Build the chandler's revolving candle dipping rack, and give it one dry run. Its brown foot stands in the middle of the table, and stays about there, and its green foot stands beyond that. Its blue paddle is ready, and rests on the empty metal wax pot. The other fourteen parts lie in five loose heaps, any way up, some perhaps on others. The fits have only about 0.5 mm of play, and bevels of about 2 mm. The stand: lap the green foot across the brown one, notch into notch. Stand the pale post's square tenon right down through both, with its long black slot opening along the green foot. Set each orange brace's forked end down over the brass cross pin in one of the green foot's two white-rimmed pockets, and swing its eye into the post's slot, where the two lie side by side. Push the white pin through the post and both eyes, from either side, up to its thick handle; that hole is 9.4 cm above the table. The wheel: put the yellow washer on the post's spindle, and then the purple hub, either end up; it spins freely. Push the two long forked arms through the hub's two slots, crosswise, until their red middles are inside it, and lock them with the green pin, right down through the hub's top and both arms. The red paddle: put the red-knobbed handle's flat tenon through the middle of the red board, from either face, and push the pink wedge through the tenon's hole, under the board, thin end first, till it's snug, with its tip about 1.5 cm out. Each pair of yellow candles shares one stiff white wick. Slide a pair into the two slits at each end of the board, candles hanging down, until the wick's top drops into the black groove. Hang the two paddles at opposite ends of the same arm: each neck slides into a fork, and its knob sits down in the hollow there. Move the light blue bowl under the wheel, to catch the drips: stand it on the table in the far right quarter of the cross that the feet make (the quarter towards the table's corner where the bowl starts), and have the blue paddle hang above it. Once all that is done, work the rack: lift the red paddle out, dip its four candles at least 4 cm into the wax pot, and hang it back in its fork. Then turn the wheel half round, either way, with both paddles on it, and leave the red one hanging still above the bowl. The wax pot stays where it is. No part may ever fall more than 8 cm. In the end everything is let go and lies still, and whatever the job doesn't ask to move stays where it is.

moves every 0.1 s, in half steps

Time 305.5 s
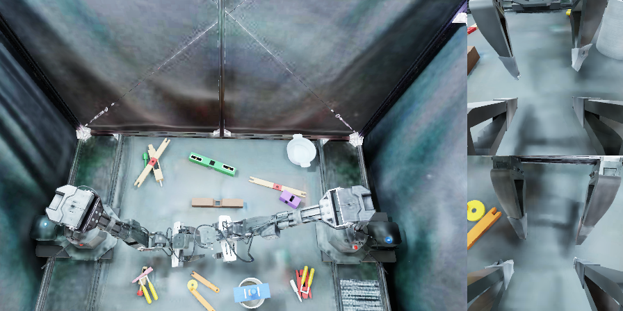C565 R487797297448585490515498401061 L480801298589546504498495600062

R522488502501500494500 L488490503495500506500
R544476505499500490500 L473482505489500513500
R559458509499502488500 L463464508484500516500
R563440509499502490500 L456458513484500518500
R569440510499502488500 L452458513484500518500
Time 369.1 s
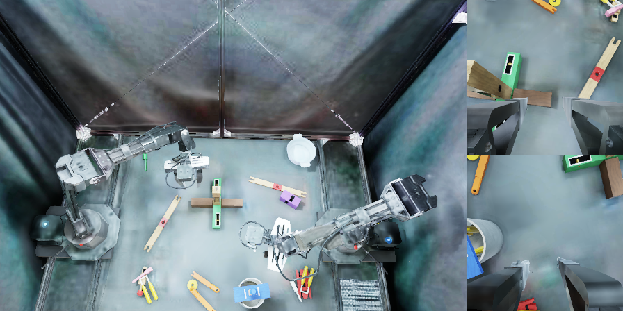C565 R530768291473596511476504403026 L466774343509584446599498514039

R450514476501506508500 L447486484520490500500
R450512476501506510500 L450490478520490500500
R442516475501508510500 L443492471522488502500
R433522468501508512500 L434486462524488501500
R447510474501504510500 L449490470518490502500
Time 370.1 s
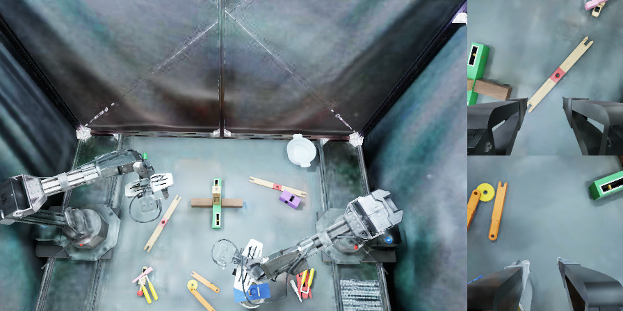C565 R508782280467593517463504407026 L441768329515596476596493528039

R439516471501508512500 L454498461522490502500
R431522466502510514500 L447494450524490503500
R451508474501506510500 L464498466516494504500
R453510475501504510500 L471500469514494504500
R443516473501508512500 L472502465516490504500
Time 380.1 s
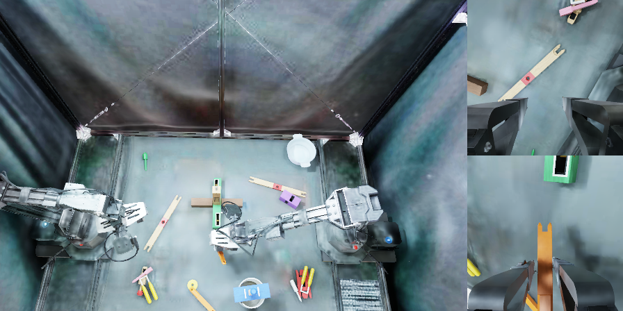C565 R493794294457589489410456496015 L425765309514599500592487536039

R508474535465536508490
R508474535465536508490
R508474535467534508490
R508474535467534506490
R508476537465536506490
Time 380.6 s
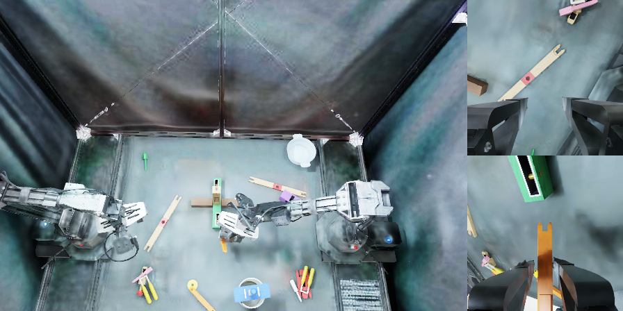C565 R496790301449584479415457531015 L425765309514599500592487536039

R508478537465536506490
R506476537465536506490
R506476537467536506490
R506478535467536506490
R506480533465536506490
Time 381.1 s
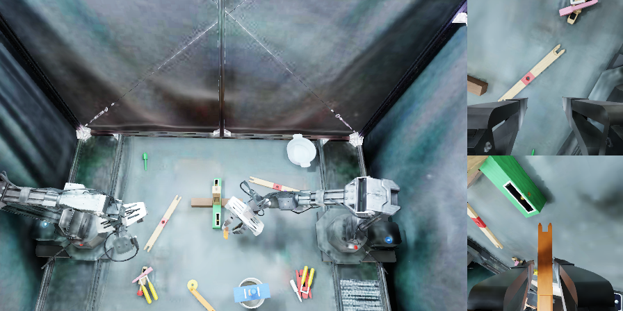C565 R499787309440576474429466562015 L425765309514599500592487536039

R504482535465534506490
R500482534465534506490
R500484532465536506490
R498486532465536506490
R494486532465534506490
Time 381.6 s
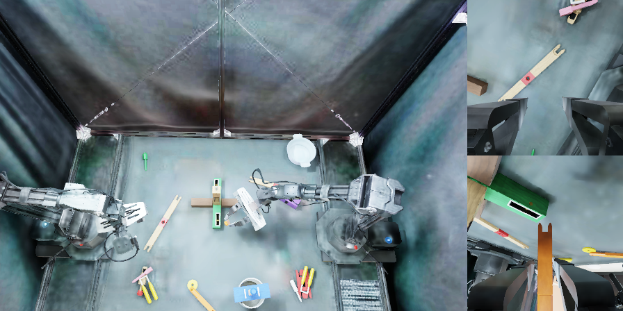C565 R500784315431567472450483585015 L425765309514599500592487536039

R494488534465536506490
R490488533465534506490
R488494533465534504490
R484496532465534504490
R480504532463536504490
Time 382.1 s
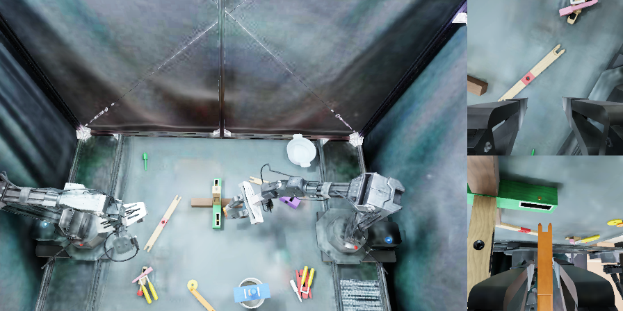C565 R498781322421557476474504596015 L425765309514599500592487536039

R476510534464536502490
R472512533464536502490
R481512526476524501490
R480516520480520502490
R480516520480518502490
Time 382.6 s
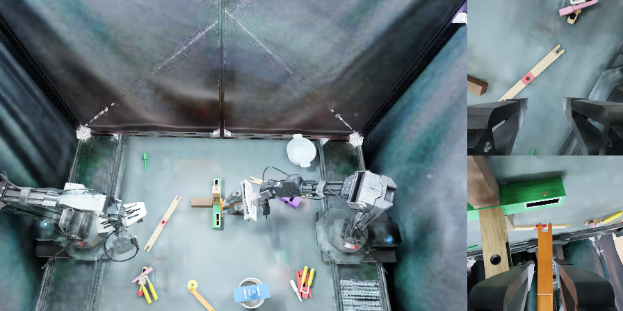C565 R494783326416551482493522597015 L425765309514599500592487536039

R480518518480518502490
R482510514488512503490
R487510511492506501490
R488514503496504502490
R487516505
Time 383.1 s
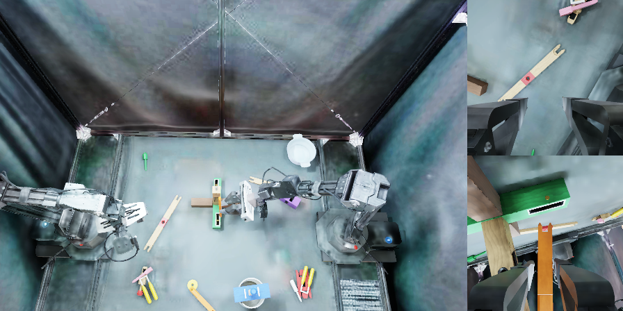C565 R493786328415550484499528596015 L425765309514599500592487536039

R490518501496504502490
R492518499494504501490
R492514495
R496510498
R496510496
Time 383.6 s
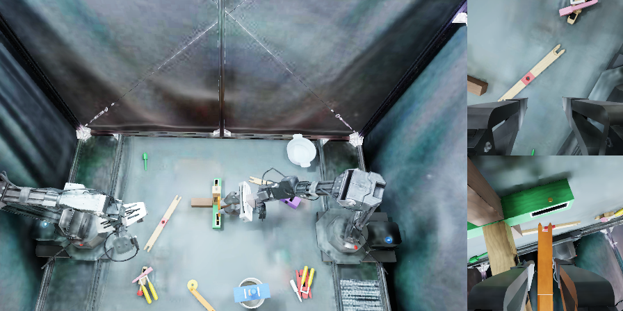C565 R492788328414549485501529596015 L425765309514599500592487536039

R498508498
R498508498
R498508498
R496506498
hold
hold
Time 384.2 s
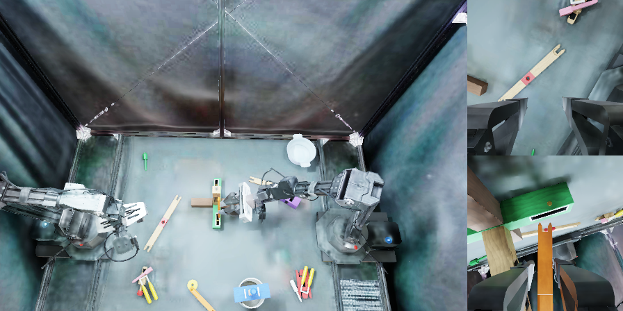C565 R492789328414549485501531595015 L425765309514599500592487536039

hold
hold
hold
R498496500
hold
hold
R498496502
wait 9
R498504498
R497508494
R493512489500498502490
R495516487
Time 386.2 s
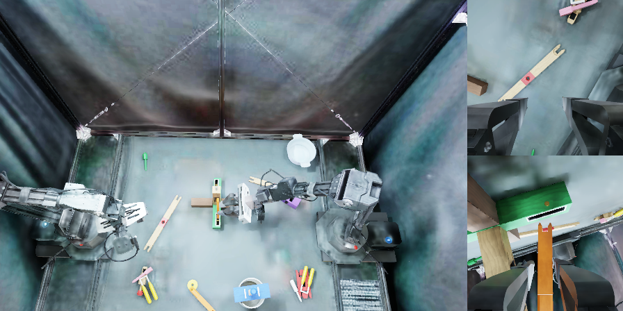C565 R491789327414548485500530595015 L425765309514599500592487536039

R497514492
R500510496
R500508498
R502508500
R500506500
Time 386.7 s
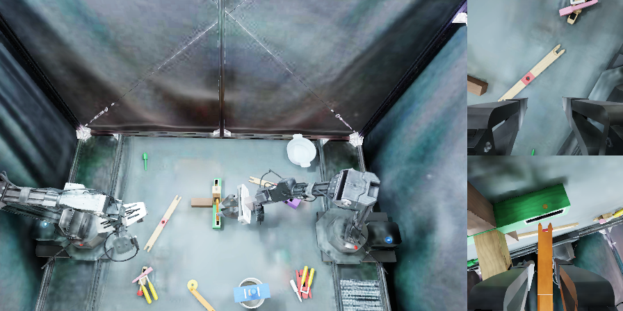C565 R490790326414548484500531595015 L425765309514599500592487536039

R502508500
hold
hold
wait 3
R500506498
R502510496
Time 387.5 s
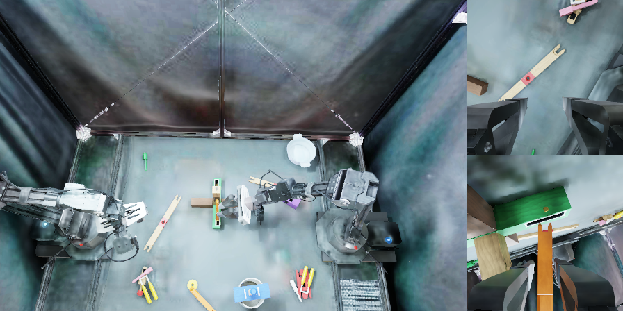C565 R490791326414548484500530595015 L425765309514599500592487536039

R505516494498500498490
R505518492
R505520491
R505522491
R507524489
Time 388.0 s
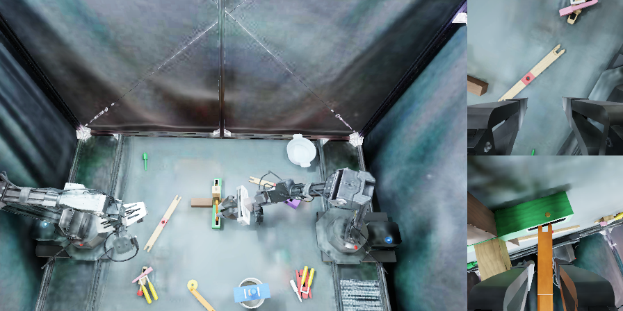C565 R490793326413548484500531595015 L425765309514599500592487536039

R508528487
R507520489
R506512499494500499490
R503508506490502499490
R503506510486502498490
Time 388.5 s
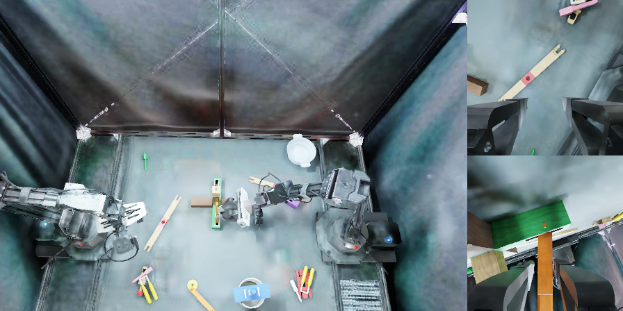C565 R490795325413547482500534594015 L425765309514599500592487536039

R498500516486502500490
R498498516492502501490
R498500516486500500490
R498500520478502500490
R500502520474502499490
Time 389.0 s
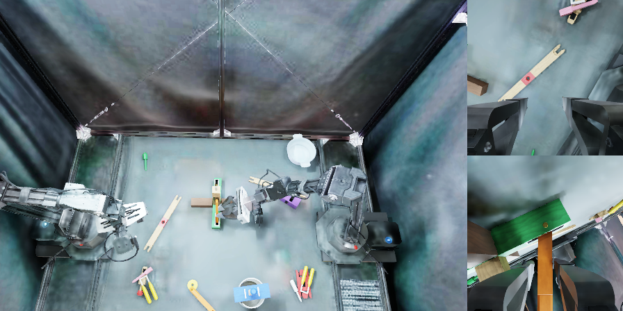C565 R490796326414545477499544590015 L425765309514599500592487536039

R500500518474502501490
R500504518474502501490
R500504518472500501490
R501504508482500500490
R504504500492500497490
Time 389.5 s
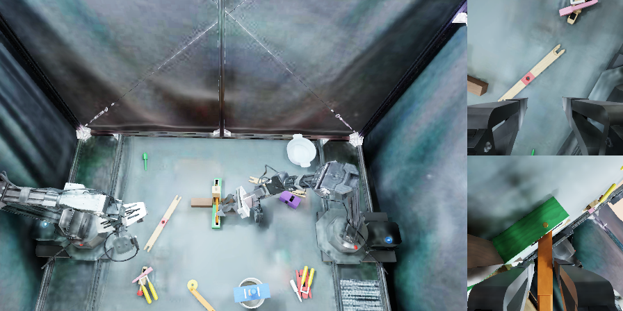C565 R490797327414539469499561579015 L425765309514599500592487536039

R504504496
R504504498
R502504498
R504504498
R504504498
R504502498
R504502498
R504502500
R504502500
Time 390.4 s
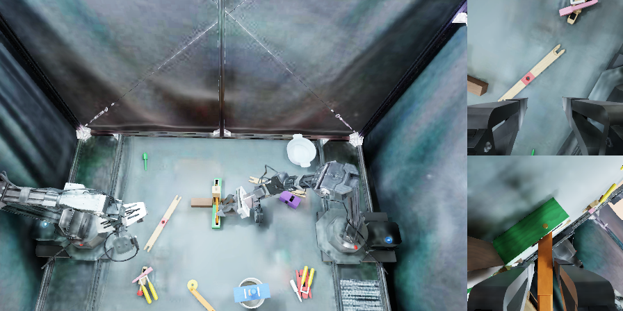C565 R490797327414540469500561579015 L425765309514599500592487536039

R504502500
R504502498
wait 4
R500500498500500500514
R500500498500498500506
hold
